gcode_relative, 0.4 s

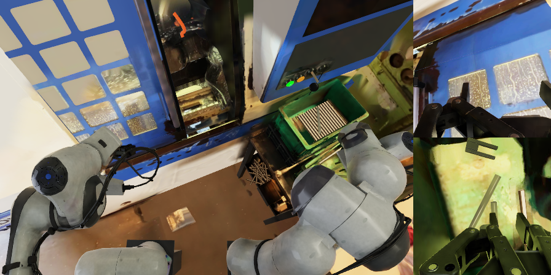R 371 -589 106, 5 12 -99, 92 38 10, 29. L 351 260 391, 49 0 -87, 2 100 1, 88. Camera 76 -40 1143, 38 2 -93, 1 -100 -1

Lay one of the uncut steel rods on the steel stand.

T1 G91 G1 X9.6 Y-20.8 Z-18.3 A1.7 B-1.2 C1.9 S28.4
